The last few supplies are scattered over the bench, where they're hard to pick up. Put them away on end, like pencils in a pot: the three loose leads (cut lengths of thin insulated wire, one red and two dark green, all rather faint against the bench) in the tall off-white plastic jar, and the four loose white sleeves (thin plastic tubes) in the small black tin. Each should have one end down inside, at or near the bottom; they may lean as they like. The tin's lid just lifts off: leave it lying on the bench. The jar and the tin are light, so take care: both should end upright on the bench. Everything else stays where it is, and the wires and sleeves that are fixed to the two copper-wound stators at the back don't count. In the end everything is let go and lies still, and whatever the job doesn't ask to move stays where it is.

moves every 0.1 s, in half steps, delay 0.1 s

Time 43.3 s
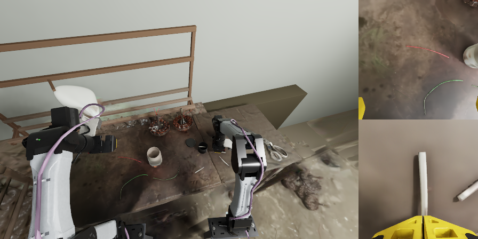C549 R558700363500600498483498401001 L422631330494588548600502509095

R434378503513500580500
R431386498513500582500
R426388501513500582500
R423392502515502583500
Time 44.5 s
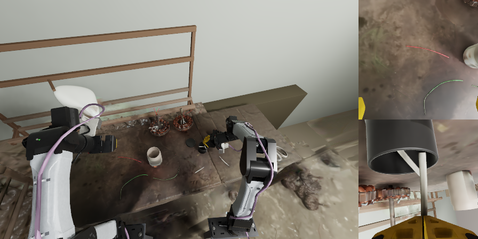C549 R535683365420559510481490402001 L422631330494588548600502509095

R493458508510502514500
R497462503507502511500
R497462503505502510500
R497462501505502510500
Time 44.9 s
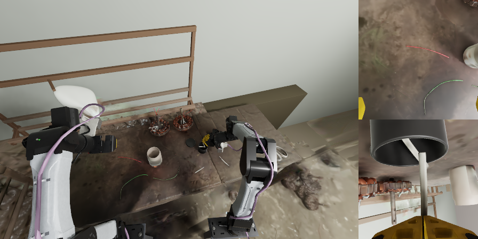C549 R535683366419557511481491402001 L422631330494588548600502509095

R497466501506502508500
R500470500505500504500
R500476500
R500488500
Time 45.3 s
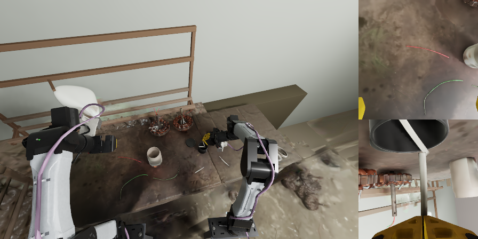C549 R534679366417554513480492402001 L422631330494588548600502509095

R500494500
hold
hold
hold
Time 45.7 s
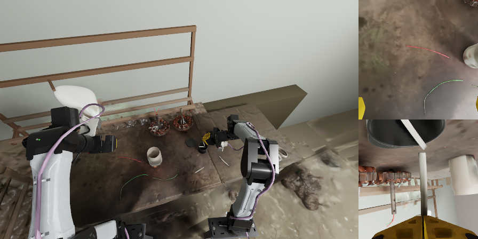C549 R534678366417554512480492402001 L422631330494588548600502509095

hold
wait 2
R500520506
R499536510
R499540510
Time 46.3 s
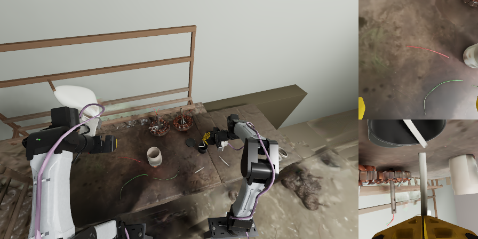C549 R534678366417554513480492402001 L422631330494588548600502509095

R500550506
R504560501
R506568496494500500500
R506566494494500500500
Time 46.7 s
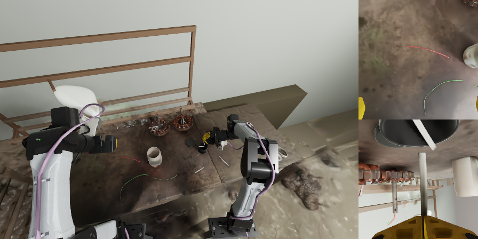C549 R534679367417554514480495402001 L422631330494588548600502509095

R508560494494500500500
R506556496
R506556496494500500500
R504558493493500502500
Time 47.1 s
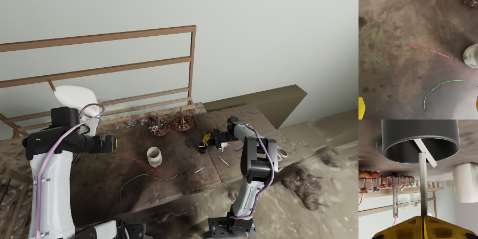C549 R535683367417554514480496402001 L422631330494588548600502509095

R504552493493500502500
R502546494493500502500
R500540494493500502500
R498538493491500501500
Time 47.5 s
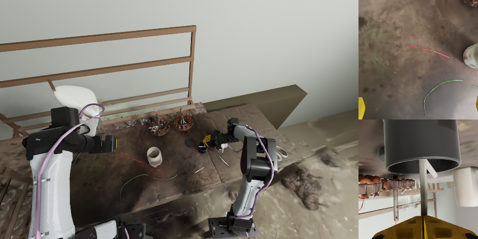C549 R536685367417554515480496402001 L422631330494588548600502509095

R498538493491500501500
R498538493491500501500
R498532493491500501500
R499518496
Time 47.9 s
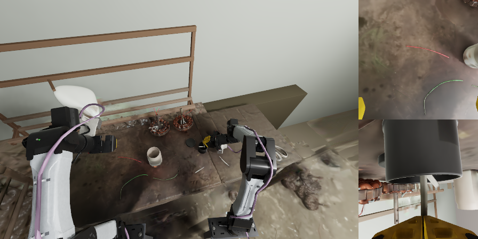C549 R536689367417554514480494402001 L422631330494588548600502509095

R498504499
hold
hold
hold
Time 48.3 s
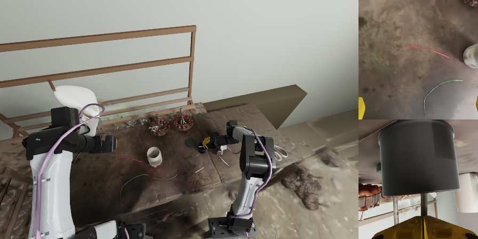C549 R536690367417554513480493402001 L422631330494588548600502509095

hold
R501498498500500500523
R501498498500500500523
R501498498500500500516
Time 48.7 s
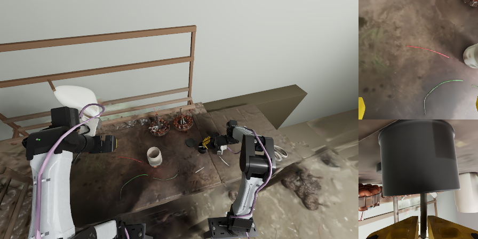C549 R536690367417554513480493402023 L422631330494588548600502509095

hold
hold
hold
hold
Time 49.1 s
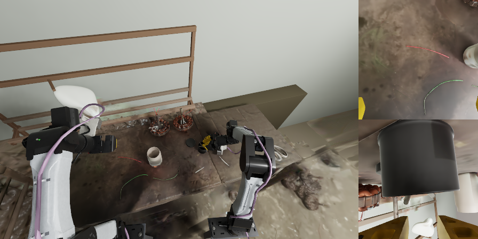C549 R536690367417554513480493402023 L422631330494588548600502509095

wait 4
R505482497
R511468497
R506462483507490479500
R499456472514480458500
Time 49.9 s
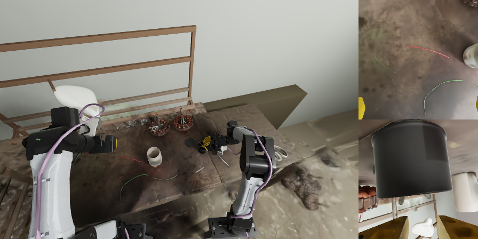C549 R537690365417554511481490402023 L422631330494588548600502509095

R490462459521472437500
R485474451523466425500
R487492443523464419500
R497510438520466414500
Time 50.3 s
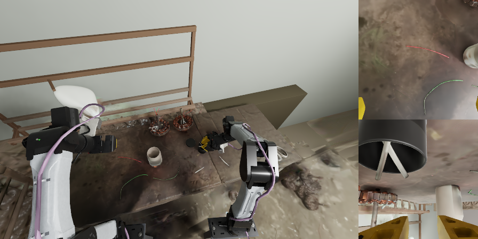C549 R532683358434575506497506400023 L422631330494588548600502509095

R505522434519468411500
R508522437521468410500
R511522442523470411500
R513520447526470409500
